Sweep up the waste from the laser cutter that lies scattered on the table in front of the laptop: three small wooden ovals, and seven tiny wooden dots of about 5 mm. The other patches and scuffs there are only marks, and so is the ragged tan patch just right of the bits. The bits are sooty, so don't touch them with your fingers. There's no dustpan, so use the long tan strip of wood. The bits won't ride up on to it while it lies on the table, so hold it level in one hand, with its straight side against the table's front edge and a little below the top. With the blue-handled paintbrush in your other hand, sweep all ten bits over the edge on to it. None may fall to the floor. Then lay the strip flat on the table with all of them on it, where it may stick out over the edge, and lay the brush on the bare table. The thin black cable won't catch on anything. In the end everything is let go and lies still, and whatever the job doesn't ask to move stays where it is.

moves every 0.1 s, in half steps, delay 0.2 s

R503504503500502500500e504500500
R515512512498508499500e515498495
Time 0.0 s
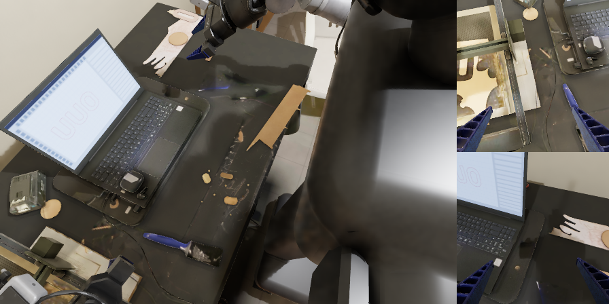C564 R472624397419558506507499600104e591596386 L439624242452580535558498582103e513606193

R531524525496516499500e532494489
R548534536494524500500e547490484
R567544543492528499500e560484478
R583548547493532497500e570476473
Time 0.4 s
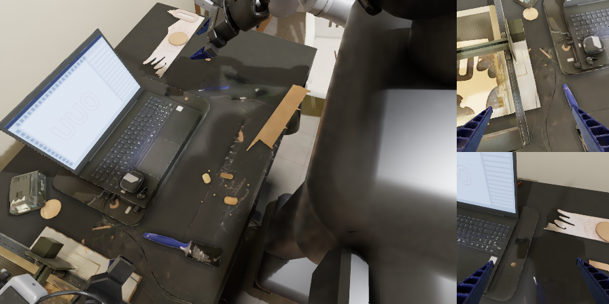C564 R478628402420558513518502598104e597594384 L439624242452580535558498582103e513606193

R596548550494534498500e577468467
R608546544494534500500e581458463
R619544535494534500500e583448457
R624536524494530500500e581436456
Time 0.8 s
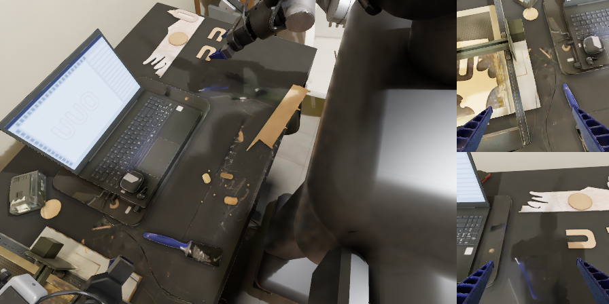C564 R496638412425559529541507591104e611588377 L439624242452580535558498582103e513606193

R623528513494528500500e576426454
R623520503494524500500e567418453
R619514486492518499500e559412452
R614510476490516498500e548408454
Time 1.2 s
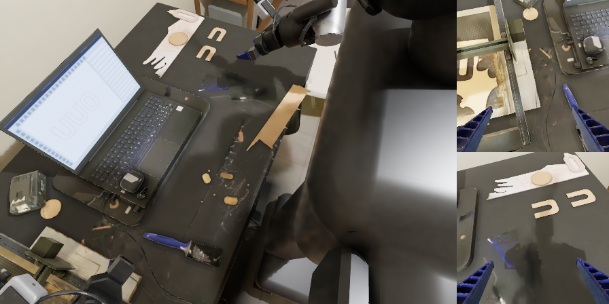C564 R524644415432560542560513579104e627572367 L439624242452580535558498582103e513606193

R604506465488512498500e535408458
R595504455486508497500e525408463
R583502453484506496500e517414468
R573500451483504494500e509422471
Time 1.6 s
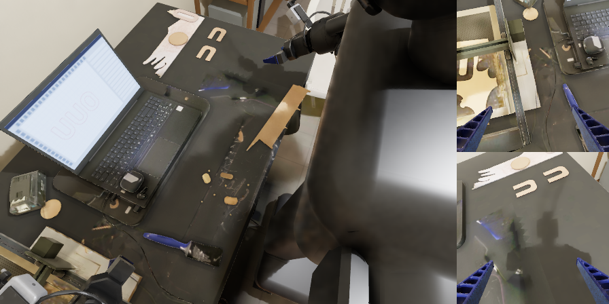C564 R542645409436564542566519572104e634557360 L439624242452581535558498582103e513606193

R561498453485504494500e502432477
R548496459489502496500e498444482
R534498466491500496500e498460489
R519498479494500498500e498476493
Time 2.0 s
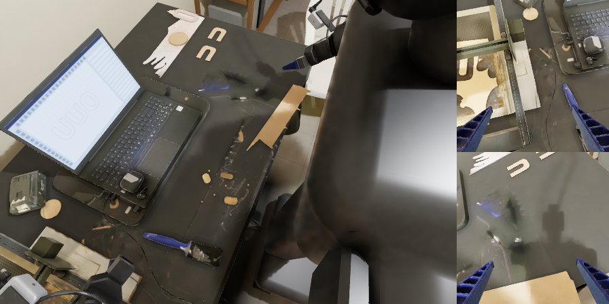C564 R555644399439570537569524568104e636544355 L439624242452581535558498582103e513606193

R507500494e498492499
hold
hold
hold
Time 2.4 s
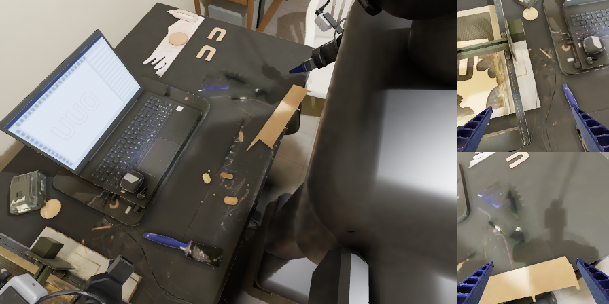C564 R557644397440572536569525567104e636539353 L439624242452581535558498582103e513606193

hold
R500502500497502501500e499500502
R504506501497504503500e500506500
R509514505493506506500e503514497
R516524508490510509500e504522495
R521530512488514510500e506528496
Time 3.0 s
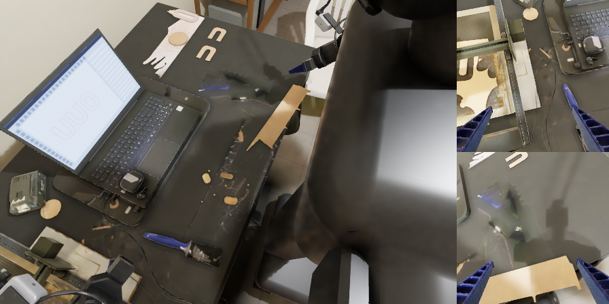C564 R558646397439571535570529565104e636541353 L439624242452581535558498582103e513606193

R524536511484516513500e506534496
R525542512483518517500e505542493
R527546513482522519500e505550493
R528548511479524522500e502554494
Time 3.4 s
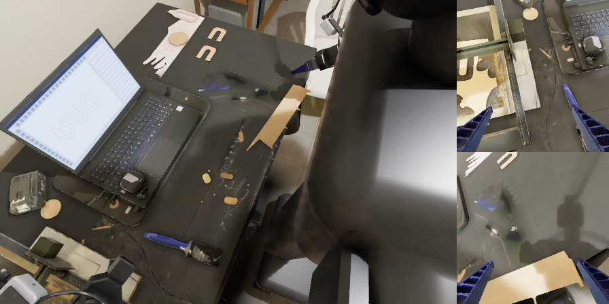C564 R562654399435568534573545551104e637549352 L439624242452581535558498582103e513606193

R527550508477524526500e500558496
R528552506479524526500e498562495
R525552503478524528500e493564495
R523550500478524528500e489568496
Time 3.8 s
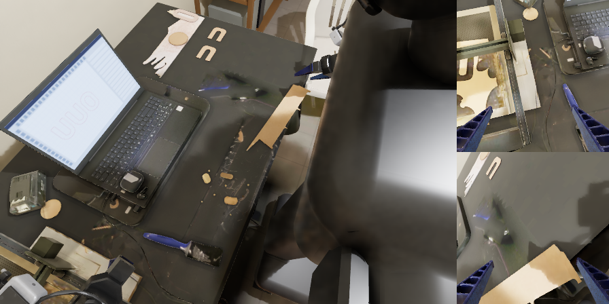C564 R566662401429561535571562533104e636559351 L439624242452581535558498582103e513606193

R522548498480524529500e487568495
R519546495480524529500e482568495
R518544492482524530500e477568498
R514538491485522528500e473568498
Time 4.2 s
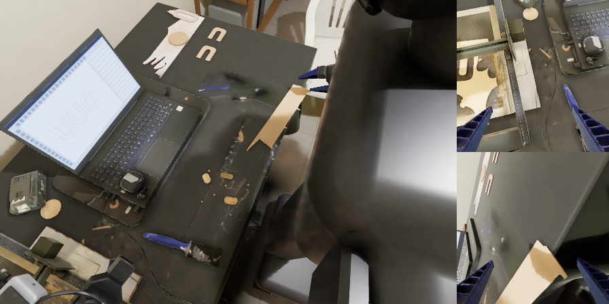C564 R570671400423551539559580512104e634572351 L439624242452581535558498582103e513606193

R513534488485518527500e471566497
R509528488488516525500e467564498
R507522488491514524500e464562499
R503516486493510523500e461558500
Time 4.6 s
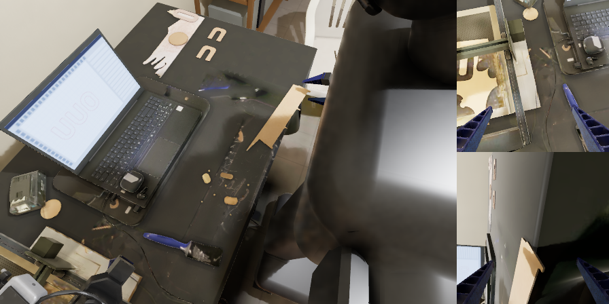C564 R573677398419537546539592495104e627587350 L439624242452581535558498582103e513606193

R501512485494508521500e461554500
R499508487497506518500e461548500
R496502488498504516500e463542501
R494498489499502515500e466536500
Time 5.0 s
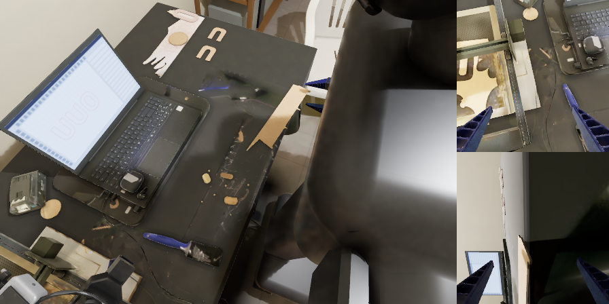C564 R573678396417526550525596491104e621595350 L439624242452581535558498582103e513606193

R492496488500500511500e468530499
R493496491501500509500e473526498
R494494493501500509500e475524499
R494496493502500507500e478520500
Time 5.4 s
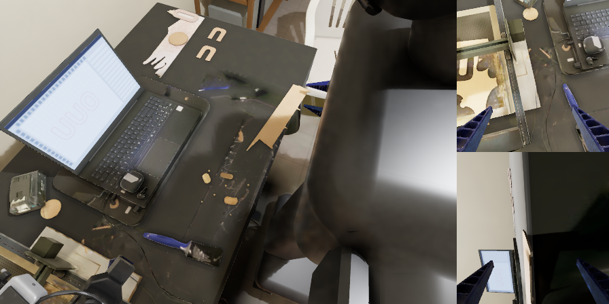C564 R571676394415519550516598490104e616601350 L439624242452581535558498582103e513606193

R495498496e487512499
R497502497e494504498
hold
hold
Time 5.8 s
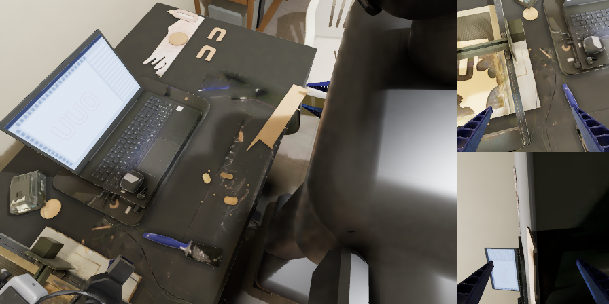C564 R570676394415516550513599491104e613604350 L439624242452581535558498582103e513606193

hold
hold
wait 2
R498500499500500500460 L508506507498498495490
R497500501500500500460 L515510517495496490490
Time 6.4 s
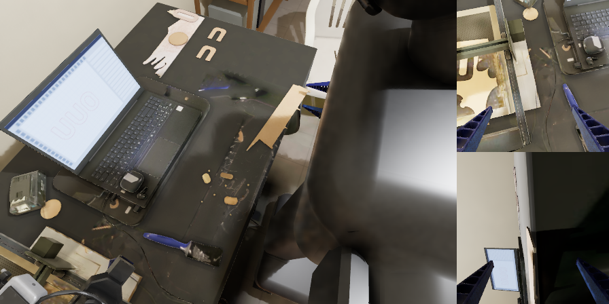C564 R571676394415516550513599491104e613604350 L439624242452581535558498582103e512605193

R497500501500500500472 L517512522494496489493e476474480
R499500504500500500492 L515512521495496492500e475466471
R499500504 L519514518493498491500
R498500506500500500479 L518514520494498489500
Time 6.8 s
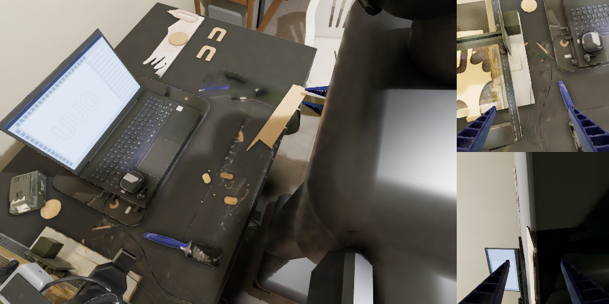C564 R570676394415515550513599491063e613604350 L442627246457585531554497584093e508603191

R496500505500500500479 L515514521495498490500e468472488
R496500505501500498488 L514516518495496490500e469464480
R496500505 L516518515494496489500
Re501500492 L516516519494498489500
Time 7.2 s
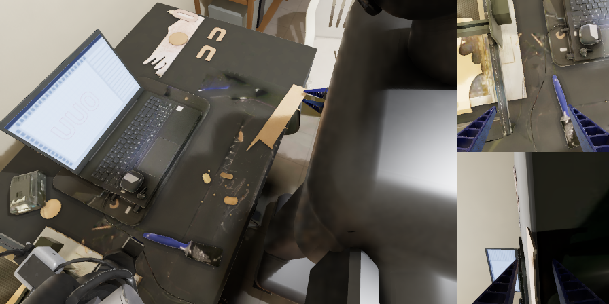C564 R569676394415516550513599491043e613604350 L446630249463589526551496586093e503598190

R499500504500500500483e499504491 L515518517494496489500e467474498
R503500508500502500483 L514520518495496490500e467468492
R501500503500500500491 L514522514494498489500
R497500501 L515520517494496489500
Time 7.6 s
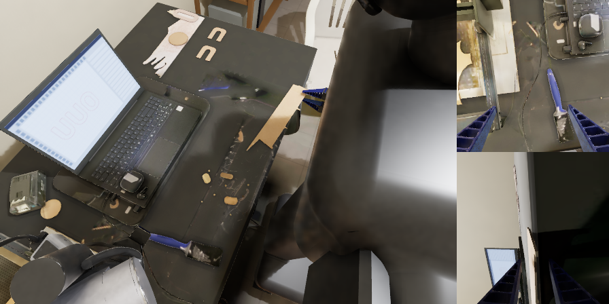C564 R569676395415516550513599491027e613604350 L450634253470593521548495588093e497594190

L515520517494496489500e469478507
R500498500500500500486 L513522516495496490500e467470502
R500496500500500500486 L511522511494496489500
R502496501501500498492 L512524513494496487500
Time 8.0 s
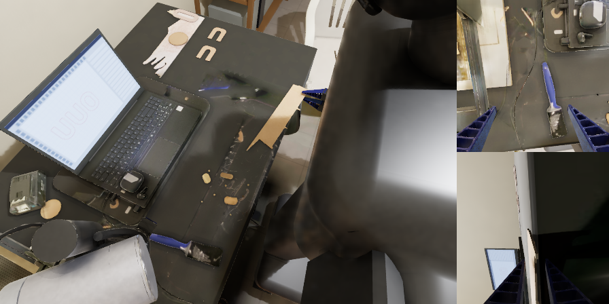C564 R568676395415515550512599491017e614603350 L452638256477596517544495589093e491591192

R503496503 L513524516494496487500e473484515
R503494503 L512522513495496490500e471474508
R501496503500500500487 L507520509493496491500
R502498501500500500487e502500488 L511524511494496489500
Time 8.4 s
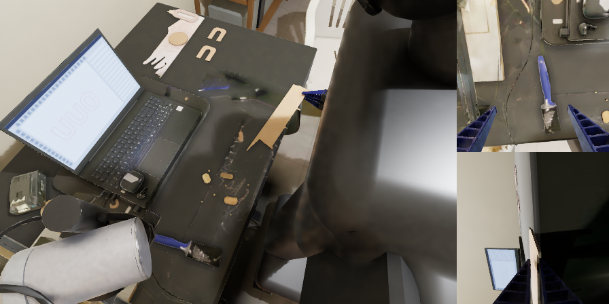C564 R568675395415516550513599491013e615602349 L455642259483598513542495591093e487589194

Re501502487 L512526513496496488500e477486515
R506504502 L511526511494494487500e477478510
R506506502 L506524507493496491500
R504498500500502500500 L509526510495496490500
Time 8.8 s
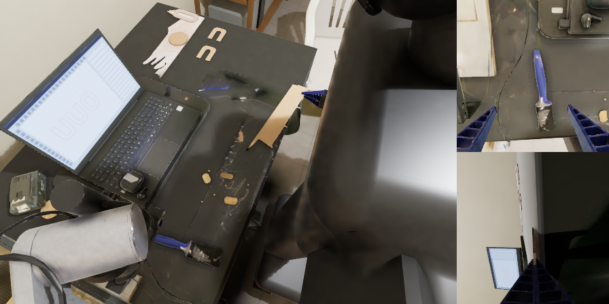C564 R568674395414515549512599491003e615602348 L457647261491599508538495592093e483587198

R504490500503502503499 L510528508494494487500e481490516
R504484500505500504499 L508528507494494487500e476482517
R501484503504500506499 L502526505493496491500
R501484503504500506499 L507524505493496491500
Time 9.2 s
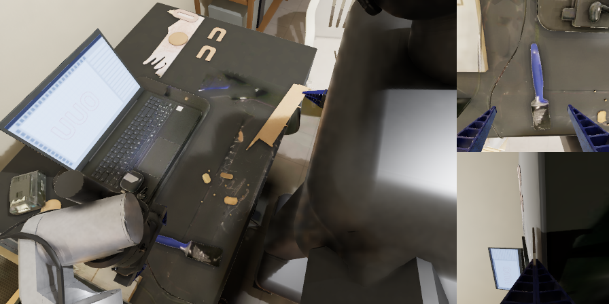C564 R568672395414512550509599493002e615602348 L459653263500600504534496594093e479586202

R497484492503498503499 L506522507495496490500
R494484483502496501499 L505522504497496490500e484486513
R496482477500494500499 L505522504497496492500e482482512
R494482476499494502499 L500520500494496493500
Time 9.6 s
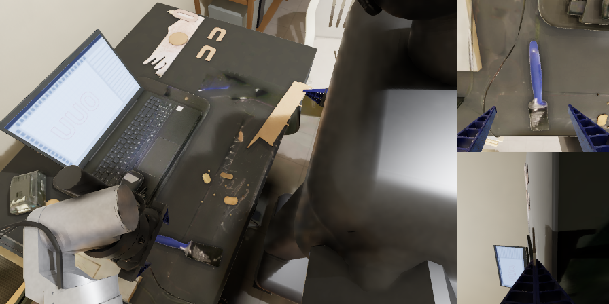C564 R567669393413509549507600495002e616601347 L460657265507600502532496595093e477586205

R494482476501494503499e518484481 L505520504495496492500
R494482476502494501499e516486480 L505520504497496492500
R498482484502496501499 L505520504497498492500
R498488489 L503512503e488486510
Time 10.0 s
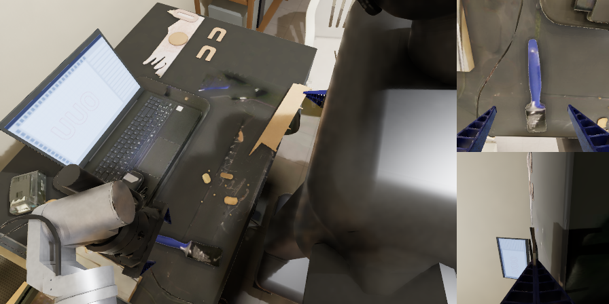C564 R566665388411507545506600496002e620598344 L461662265512599499529498596093e475584208

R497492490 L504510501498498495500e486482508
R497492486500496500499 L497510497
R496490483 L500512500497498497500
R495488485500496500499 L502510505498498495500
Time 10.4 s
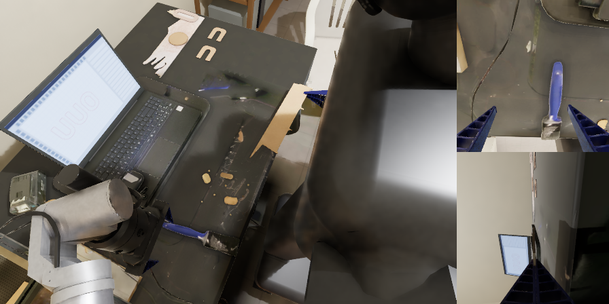C564 R565663385410507543506600496003e623595343 L461664265515599497527498596093e474584211

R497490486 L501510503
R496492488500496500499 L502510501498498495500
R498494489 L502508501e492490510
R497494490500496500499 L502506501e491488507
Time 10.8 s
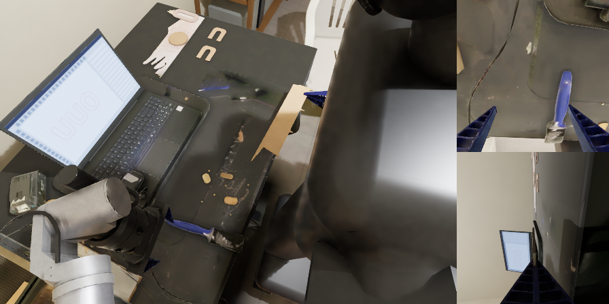C564 R564661383409507541506600496003e624594342 L462666266518598496526499596093e473584212

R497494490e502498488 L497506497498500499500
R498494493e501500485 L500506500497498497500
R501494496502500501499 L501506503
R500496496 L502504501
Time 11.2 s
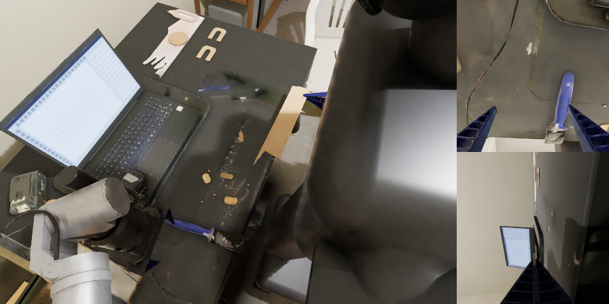C564 R564660381408506539505600496002e625593341 L462667266520598495526499597093e472584213

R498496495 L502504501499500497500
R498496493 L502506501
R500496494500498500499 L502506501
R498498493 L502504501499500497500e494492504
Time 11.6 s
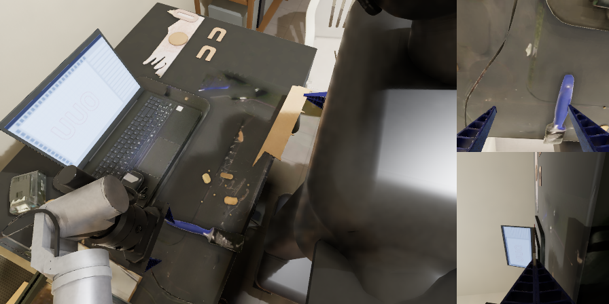C564 R563659380408506539505600497002e625592340 L462668266521598495525500597093e472584215

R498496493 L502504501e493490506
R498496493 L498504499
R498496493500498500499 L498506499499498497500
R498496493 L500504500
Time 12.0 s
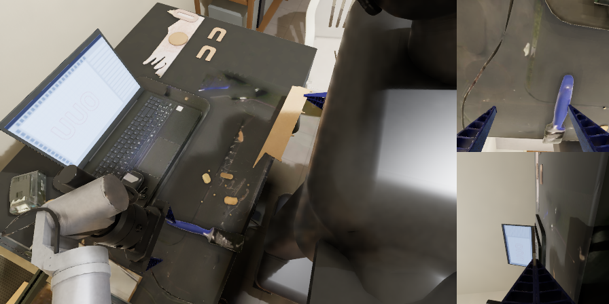C564 R563659379408506538505600497003e626592339 L462669266522597494525500597093e471583216

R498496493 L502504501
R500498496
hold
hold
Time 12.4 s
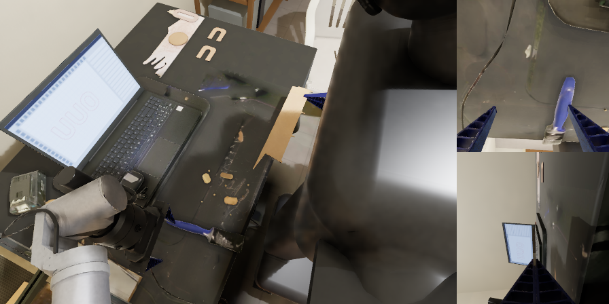C564 R563658378408505538505600497003e626591339 L462669266523597494524500597093e471584217

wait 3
L510500508499500497490
L518498514499500497490
L524494516500500496494
L526494516
L525494518499500497500
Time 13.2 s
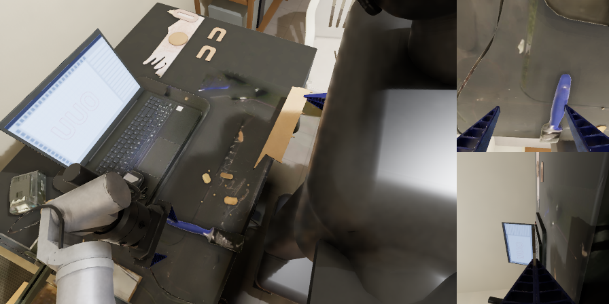C564 R563658378408505538505600497003e626591339 L466669268525597494524500597084e471584218

L519496512
L519500512500500496480
L522504515498500495480
L524506516498500495489e495500519
